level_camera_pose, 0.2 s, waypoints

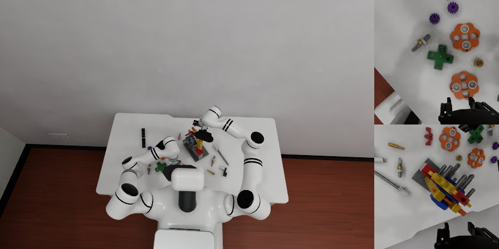R 52 1124 639, -14 92 35, -94 -24 25, 42. L -94 1272 433, 0 100 -1, 67 1 75, 41. Camera 1373, -1 87 50, 100 2 0
R513781410486592535406476525042 L477818358500600499567501575041

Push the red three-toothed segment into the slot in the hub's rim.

R515786417483591537407473524043 L484821357500600500563500577040
